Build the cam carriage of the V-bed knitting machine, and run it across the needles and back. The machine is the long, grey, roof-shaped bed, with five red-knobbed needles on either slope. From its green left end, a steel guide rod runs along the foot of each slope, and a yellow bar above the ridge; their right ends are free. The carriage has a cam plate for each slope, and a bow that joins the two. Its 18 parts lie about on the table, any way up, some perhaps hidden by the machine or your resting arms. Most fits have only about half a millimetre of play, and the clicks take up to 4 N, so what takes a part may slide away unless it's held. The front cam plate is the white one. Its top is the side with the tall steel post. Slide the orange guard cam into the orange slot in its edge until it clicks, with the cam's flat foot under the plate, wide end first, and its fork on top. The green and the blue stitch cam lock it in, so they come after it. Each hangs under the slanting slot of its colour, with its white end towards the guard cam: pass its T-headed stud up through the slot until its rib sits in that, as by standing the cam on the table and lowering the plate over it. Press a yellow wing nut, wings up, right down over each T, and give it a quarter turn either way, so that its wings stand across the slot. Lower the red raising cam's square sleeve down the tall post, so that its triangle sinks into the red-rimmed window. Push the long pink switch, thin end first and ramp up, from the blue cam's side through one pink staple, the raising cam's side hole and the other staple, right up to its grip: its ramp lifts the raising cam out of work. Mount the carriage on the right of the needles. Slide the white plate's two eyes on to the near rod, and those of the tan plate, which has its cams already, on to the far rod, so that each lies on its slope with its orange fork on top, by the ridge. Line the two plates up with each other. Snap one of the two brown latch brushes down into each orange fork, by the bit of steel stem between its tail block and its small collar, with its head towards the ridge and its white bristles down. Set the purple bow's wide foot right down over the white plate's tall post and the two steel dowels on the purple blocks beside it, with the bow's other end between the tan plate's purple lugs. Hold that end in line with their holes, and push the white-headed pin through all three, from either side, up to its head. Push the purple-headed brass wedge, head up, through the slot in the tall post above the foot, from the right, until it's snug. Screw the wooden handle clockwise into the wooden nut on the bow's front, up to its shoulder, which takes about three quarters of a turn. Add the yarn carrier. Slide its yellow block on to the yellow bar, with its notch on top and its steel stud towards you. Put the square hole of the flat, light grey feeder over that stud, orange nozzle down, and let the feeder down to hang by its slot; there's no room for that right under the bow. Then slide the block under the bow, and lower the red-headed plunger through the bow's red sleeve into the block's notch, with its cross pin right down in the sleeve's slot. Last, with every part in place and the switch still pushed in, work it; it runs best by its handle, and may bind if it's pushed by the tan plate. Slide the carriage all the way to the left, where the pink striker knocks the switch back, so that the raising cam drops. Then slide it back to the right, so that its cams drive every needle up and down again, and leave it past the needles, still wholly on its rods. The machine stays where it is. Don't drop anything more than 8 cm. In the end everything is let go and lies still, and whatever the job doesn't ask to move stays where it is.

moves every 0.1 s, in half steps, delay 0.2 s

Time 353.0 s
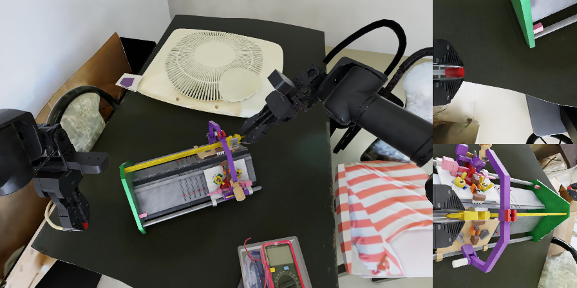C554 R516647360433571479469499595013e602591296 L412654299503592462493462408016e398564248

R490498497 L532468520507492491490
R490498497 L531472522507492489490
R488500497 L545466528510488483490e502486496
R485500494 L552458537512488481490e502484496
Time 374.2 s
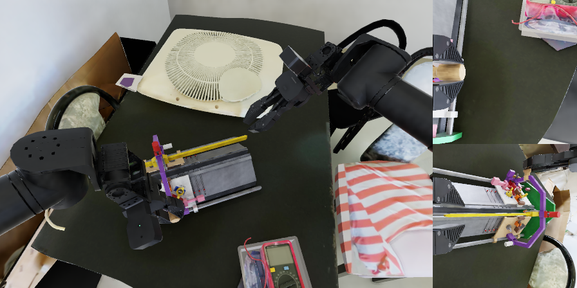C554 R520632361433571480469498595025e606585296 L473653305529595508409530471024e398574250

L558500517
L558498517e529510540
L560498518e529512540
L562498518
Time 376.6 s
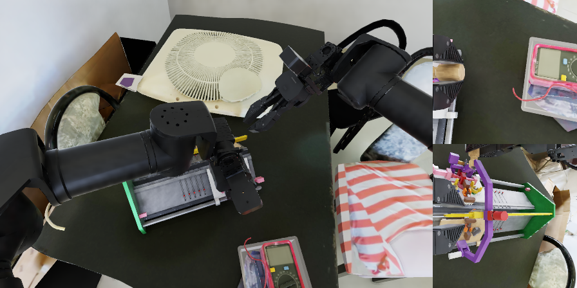C554 R520632361433571480469498595025e606585296 L516654319529595508409530471024e426576278

L504496501
L504496499
L504496499
L504496501
L504496501
L504496499
L502496498
L502496500
L502496498
L502496498
L502496498
L502498500500500500540
L500500500500500500540
L498504504501500506540
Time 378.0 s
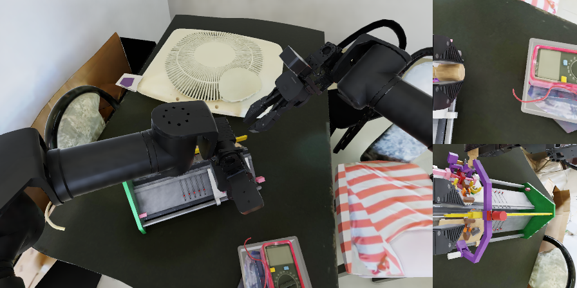C554 R520632361433571480469498595025e606585296 L517654320529595508409530471031e427576278

L497508506502498512539
L497510510504498519528
L495510509505498521517
L494512513507498525507
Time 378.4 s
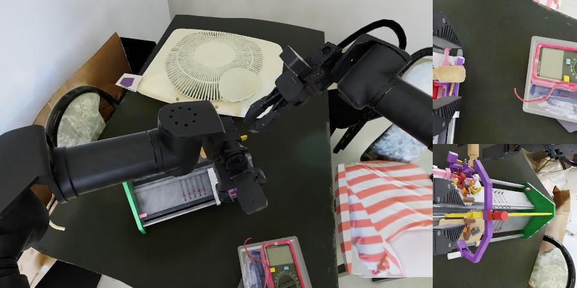C554 R520632361433571480469498595025e606585296 L516655320522597509407524471082e431575280

L494514515506496529500
L494516517508496531500
L494516519508496531500
L494526513504498519500e533522512
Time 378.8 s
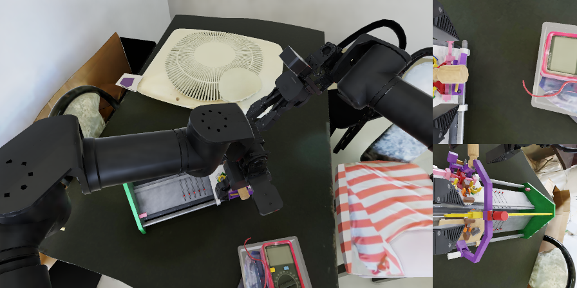C554 R520632361433571480469498595025e606585296 L515658323503599515405507469089e439573283

L495534511e507534505
L496534503
L496524503
L498522502
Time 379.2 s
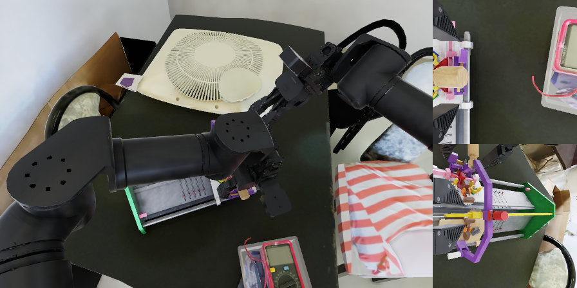C554 R520632361433571480469498595025e606585296 L515663326495598517405500468089e445576285

L498520502
L498516500e496522499
L498514502e494524499
L498516500
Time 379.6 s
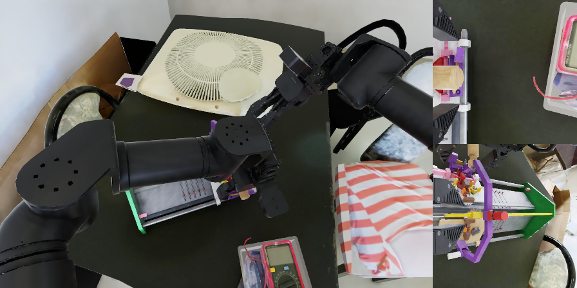C554 R520632361433571480469498595025e606585296 L514666326494598517405500469089e445578285

L496516501
L496512501
L498506500
hold
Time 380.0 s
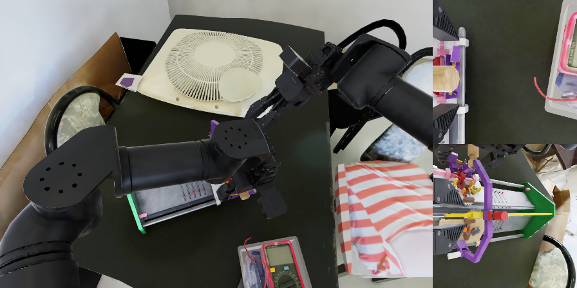C554 R520632361433571480469498595025e606585296 L514669326494598516405500468089e445581285

hold
hold
L498502500500500500460
L498502500500500500460
L498502500500500500460
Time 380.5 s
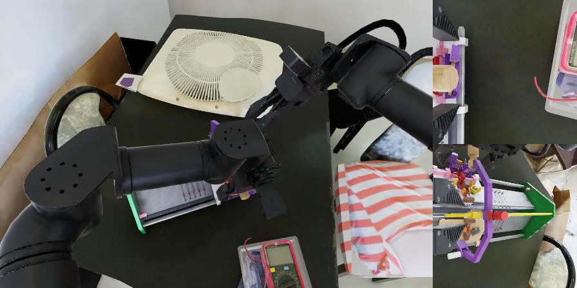C554 R520632361433571480469498595025e606585296 L514669327494598516405500468077e445581285

L500502500500500500460
L500502500500500500460
L500502500500500500460
hold
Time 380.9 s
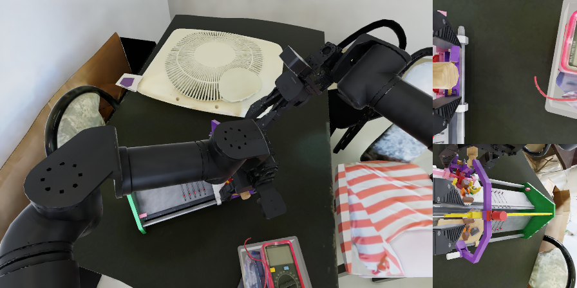C554 R520632361433571480469498595025e606585296 L514669326494598516405500468069e445581285

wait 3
L498502500500498498490
L498500502
L500500502501496496490
L500500502503494494490
L500500502503494494490
L500500502501496496490
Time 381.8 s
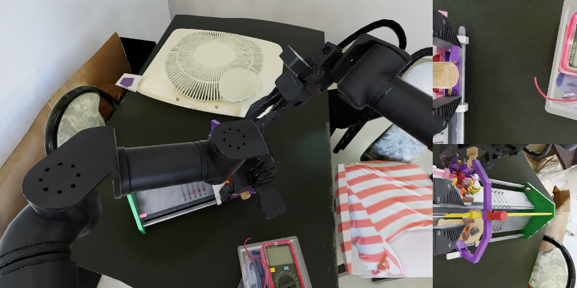C554 R520632361433571480469498595025e605585296 L514669327496598517406502466069e444582285

Le492514497
Le494514499
hold
hold
